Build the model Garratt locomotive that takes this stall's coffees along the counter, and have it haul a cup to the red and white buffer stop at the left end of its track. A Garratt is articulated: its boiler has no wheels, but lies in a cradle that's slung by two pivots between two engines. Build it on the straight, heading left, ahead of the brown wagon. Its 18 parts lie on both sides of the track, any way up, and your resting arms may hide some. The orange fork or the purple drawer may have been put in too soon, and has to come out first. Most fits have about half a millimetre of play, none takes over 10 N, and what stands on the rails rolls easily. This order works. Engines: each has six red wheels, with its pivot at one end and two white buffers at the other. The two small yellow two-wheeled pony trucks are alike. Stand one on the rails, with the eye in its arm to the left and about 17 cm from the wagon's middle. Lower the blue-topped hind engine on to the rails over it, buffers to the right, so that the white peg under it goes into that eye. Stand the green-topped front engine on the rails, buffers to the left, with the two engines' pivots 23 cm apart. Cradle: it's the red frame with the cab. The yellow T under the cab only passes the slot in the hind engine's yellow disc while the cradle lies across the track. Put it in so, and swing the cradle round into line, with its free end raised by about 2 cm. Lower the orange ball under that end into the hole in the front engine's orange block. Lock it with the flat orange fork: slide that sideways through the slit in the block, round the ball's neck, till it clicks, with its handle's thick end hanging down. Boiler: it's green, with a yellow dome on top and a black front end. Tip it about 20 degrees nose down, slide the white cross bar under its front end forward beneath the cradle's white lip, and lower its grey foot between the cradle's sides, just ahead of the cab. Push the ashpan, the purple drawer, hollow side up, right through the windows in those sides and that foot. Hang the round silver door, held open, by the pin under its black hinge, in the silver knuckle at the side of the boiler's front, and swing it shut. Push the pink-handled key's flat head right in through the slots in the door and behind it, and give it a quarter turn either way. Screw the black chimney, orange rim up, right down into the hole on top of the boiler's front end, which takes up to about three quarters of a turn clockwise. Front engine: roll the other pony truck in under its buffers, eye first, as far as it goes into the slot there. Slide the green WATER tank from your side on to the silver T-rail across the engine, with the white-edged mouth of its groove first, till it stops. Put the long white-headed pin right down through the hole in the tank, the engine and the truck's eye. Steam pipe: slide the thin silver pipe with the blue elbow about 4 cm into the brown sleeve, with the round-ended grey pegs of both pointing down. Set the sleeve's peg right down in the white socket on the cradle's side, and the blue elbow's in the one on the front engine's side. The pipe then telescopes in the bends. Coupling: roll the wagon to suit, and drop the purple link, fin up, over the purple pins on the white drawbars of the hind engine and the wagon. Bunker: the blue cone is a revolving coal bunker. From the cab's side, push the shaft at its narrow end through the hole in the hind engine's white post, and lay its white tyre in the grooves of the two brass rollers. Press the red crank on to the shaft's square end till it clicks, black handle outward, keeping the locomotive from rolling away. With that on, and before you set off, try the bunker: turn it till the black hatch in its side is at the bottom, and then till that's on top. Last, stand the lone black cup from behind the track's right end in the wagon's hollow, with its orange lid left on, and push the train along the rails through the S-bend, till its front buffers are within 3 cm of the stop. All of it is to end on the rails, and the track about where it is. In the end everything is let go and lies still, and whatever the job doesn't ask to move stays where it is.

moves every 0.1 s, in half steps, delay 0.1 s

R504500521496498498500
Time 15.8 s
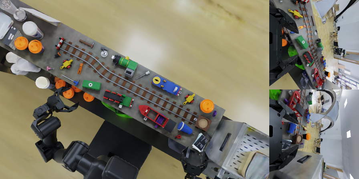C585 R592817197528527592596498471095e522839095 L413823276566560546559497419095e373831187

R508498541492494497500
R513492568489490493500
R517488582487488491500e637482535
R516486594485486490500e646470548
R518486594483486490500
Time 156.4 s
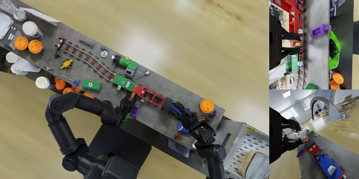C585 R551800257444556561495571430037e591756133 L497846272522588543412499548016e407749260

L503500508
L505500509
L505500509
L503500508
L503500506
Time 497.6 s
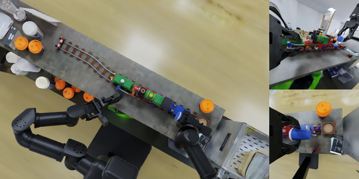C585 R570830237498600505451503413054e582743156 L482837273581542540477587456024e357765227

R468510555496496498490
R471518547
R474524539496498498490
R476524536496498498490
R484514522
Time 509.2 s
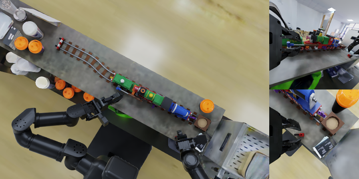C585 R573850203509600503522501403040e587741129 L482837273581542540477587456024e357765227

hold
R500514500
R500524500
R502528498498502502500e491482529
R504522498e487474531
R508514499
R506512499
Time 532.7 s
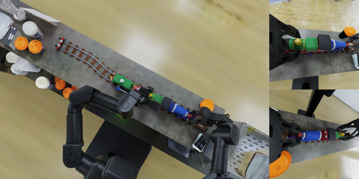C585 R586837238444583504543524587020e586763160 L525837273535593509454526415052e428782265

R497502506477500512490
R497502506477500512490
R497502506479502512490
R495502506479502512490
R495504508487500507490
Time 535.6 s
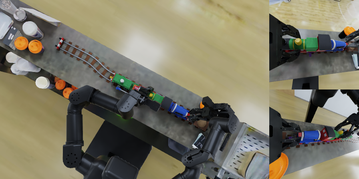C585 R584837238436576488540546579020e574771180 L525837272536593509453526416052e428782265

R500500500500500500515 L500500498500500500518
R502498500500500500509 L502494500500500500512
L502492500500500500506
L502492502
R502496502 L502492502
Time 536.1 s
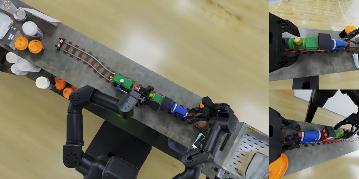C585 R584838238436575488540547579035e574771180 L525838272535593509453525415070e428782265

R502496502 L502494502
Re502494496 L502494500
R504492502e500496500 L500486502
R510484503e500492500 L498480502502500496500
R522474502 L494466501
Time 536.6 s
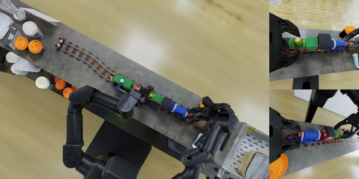C585 R584837238435575488540547579035e574771180 L525837272535593509453525415070e428782265

R524468503505502494500 L488458499
R520478502 L492468501
R508488501 L498482504
R504496498 L500492502
R502496498 L500492500
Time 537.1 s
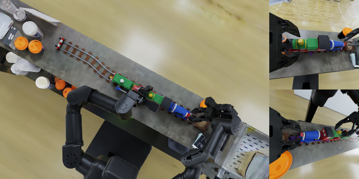C585 R587833239437577490542544580035e574769180 L523833272536593510454526415070e426780265

R502496500 L500492500
R502496500 L500494502
R504496500 L500494502
L500494502
L500496502
L500496502
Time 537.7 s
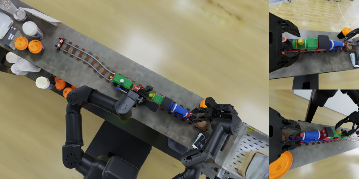C585 R587833239437577490542544580035e574769180 L523832272536593510454527415070e426780265

L500496502
L500496502
L500496502
L502496500
hold
R504498500498500502500 L500494500
R504494500500502500500 L498490500
R504496500 L498492500
L500496500
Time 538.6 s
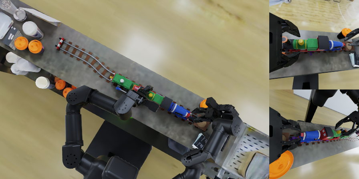C585 R588832239437577491542544579035e574768180 L523831272536593510454527416070e426779265

hold
hold
R500498502498498502500 L498498498498500502500
R500498500500498498500 L498496498
L500496502
hold
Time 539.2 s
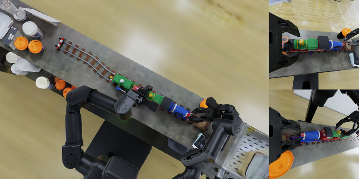C585 R588832239438578491542543580035e574767180 L522830272535593509454526415070e426778265

hold
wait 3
R489494505501498494506
R479488512501496486506
R466478516502494480516
R462478520505492476514
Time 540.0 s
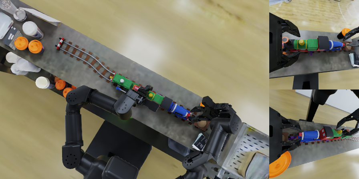C585 R585832241444582490544540581040e574760178 L523830272535593509454526415070e426778265

R457484522503490476522
R453488521503490476516
R458494520502492480518
R462492516502492482512
R479496510501496490508
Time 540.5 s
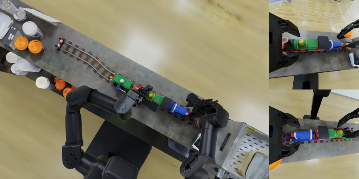C585 R575830246461592490545529584066e569744177 L523830272535593509454526415070e426778265

R490496503e500496498
hold
hold
hold
hold
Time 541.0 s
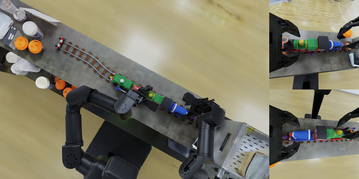C585 R574830247464593490545527585071e568742177 L523830272535593509454526415070e426778265

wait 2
R494514497
R490526497
R490528497
R492522497
R492518497
R494514497
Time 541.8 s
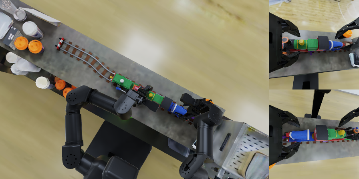C585 R572835246464593489545527585071e568743178 L523830272535593509454526415070e426778265

R494512499
R496512500
R494512499e511510495
R496510500e513510493
R496504502502500500470
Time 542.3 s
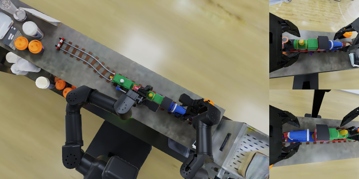C585 R571838245465593489545527585071e569744177 L523830272535593509454526415070e426778265

R500502502500500500470
R500498502500500500475
R500498502500500500490
R500500502500500498493
R500500502500500498493
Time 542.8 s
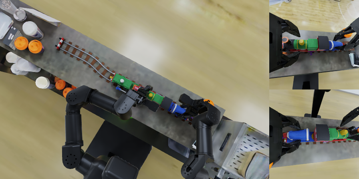C585 R571838245464593489545527585050e570744177 L523830272535593509454526415070e426778265

R498500502500500500493
R498500502506500497490
R500500502511500495490
R500498500517500492490
R502498500521500488490
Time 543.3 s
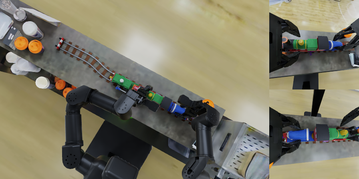C585 R570838246467594494546521586050e571742174 L523830272535593509454526415070e426778265

R502498498522500486490
R502498498521500488490
R502498496521500488490e519480450
R502498496523500488490
R500498498523500488490
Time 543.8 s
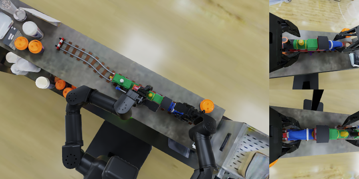C585 R571839247478597514547498588050e574735163 L523830272535593509454526415070e426778265

R500498498521500488490
R502498496521500488490
R502498496523500488490
R500498496523500488490
R500498496521500488490
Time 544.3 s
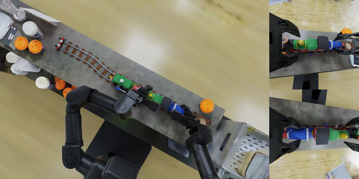C585 R571838247489593534546474585050e578732152 L523830272535593509454526415070e426778265

R500498496521500488490
R502498498521500488490
R502498498521500488490
R502498498524500486490
R502498496524500486490
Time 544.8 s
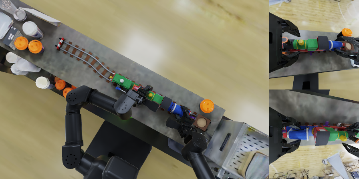C585 R571838248500584555541450577050e580732144 L523830272535593509454526415070e426778265

R500500496521500488490
R500500498521500488490
R500500498521500488490
R500502496517500492490e514520485
R500502496513502493490e513520489
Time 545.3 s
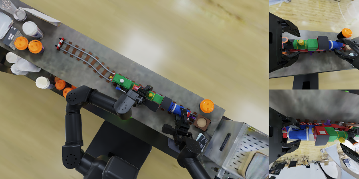C585 R571837248507572569534434566050e582734140 L523830272535593509454526415070e426778265

R500504498506502497523
R498504500502500500523
R498500502502500500519
R500498500500500500508
hold
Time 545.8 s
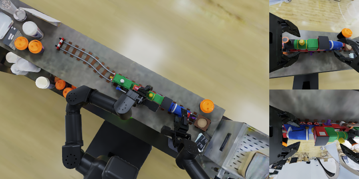C585 R572838248509569572534430563070e584737139 L523830272535593509454526415070e426778265

hold
hold
hold
R502500500493500505500
R500502500485500508500
R504496502479500512500
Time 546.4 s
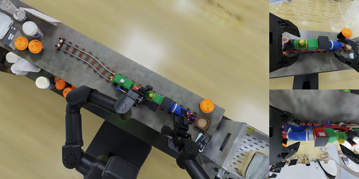C585 R571838247507572569535434566071e584736140 L523830272535593509454526415070e426778265

R500494504474500513500
R505492507472502513500
R501494506470500515500
R503496506470500515500
R504500504470500515500
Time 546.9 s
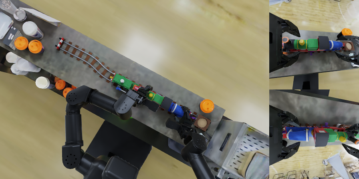C585 R571838246495589545544462581071e580733145 L523830272535593509454526415070e426778265

R502500504485500508500
R503500506
hold
hold
R498502500487500507500
R498502498472500513500
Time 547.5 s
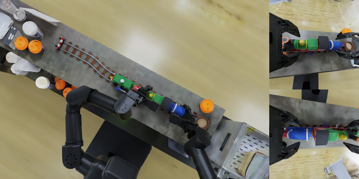C585 R571838246490592537545471584071e579733150 L523830272535593509454526415070e426778265

R502500504470500515500
R500502504470500515500
R500504502470500517500
R500504504470500517500
R500506504470500515500
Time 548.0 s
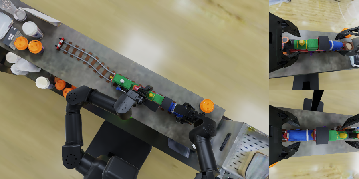C585 R571838245476596511547502588071e575736162 L523830272535593509454526415070e426778265

R498506504468500515500
R498506504474500513500
R498508504481500510500
R498506502489500505471
R498504504498500502471
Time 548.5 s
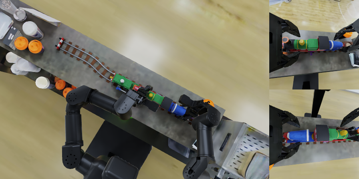C585 R571838245465593490545526585069e571744175 L523830272535593509454526415070e426778265

R496500502500500500476
R498500502500500500490
R498500502500500500493
R498500502500500500493
R498500502500500500493
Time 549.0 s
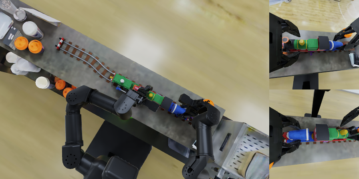C585 R571838245465593489546527585049e571745175 L523830272535593509454526415070e426778265

R498500502504500498490
R498500502511500495490
R500500500517500492490
R502500498521500488490
R504498496524500486490
R505498494521500488490
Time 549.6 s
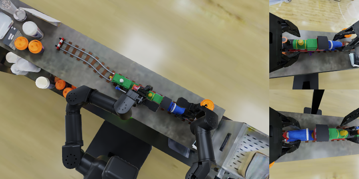C585 R570838247471596502547512588049e573740169 L523830272535593509454526415070e426778265

R505498494521500488490e522484448
R505500494521500488490e522488448
R500498496523500488490
R500498496521500488490
R501498494521500488490
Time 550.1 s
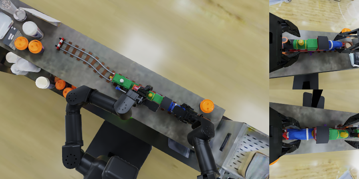C585 R571838247482596522547488588049e578735157 L523830272535593509454526415070e426778265

R503498494521500488490
R503498494521500488490
R502500496523500488490
R502500496523500488490
R502500496521500488490
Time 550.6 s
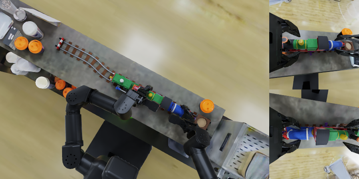C585 R571838248493591542544465583049e580734148 L523830272535593509454526415070e426778265

R500500496521500488490
R500500496521500488490
R501500494521500488490
R500500496521500488490e515520471
R500502496521500488490e517524474
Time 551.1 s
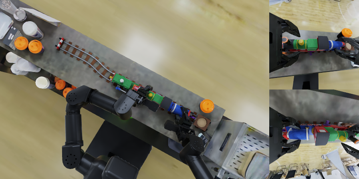C585 R572837248504579561538443572049e583736141 L523830272535593509454526415070e426778265

R498502496523500488490
R496502496519500492490
R496504496513500493490
R498504498506500497523
R498504496500498500523
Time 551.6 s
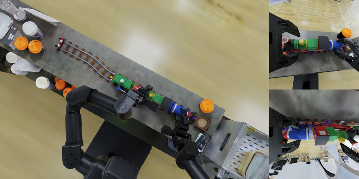C585 R572837248509569572534430563050e586740138 L523830272535593509454526415070e426778265

R500502498500500500519
R502500498500500500509
hold
hold
hold
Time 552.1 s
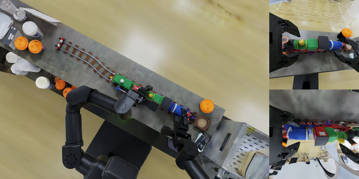C585 R571838248509569572533430563071e586740137 L523830272535593509454526415070e426778265

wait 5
R500500500494500503500
R500502498485500506500
R502496504477500512500
R499494506472500515500
R503490508472500513500
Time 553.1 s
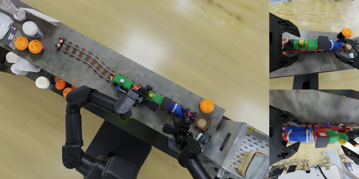C585 R571839246503579561538443573071e584738139 L523830272535593509454526415070e426778265

R503494506472500513500
R501496508470500515500
R501498506470500515500
R499498506470498515500
R500500504470500515500
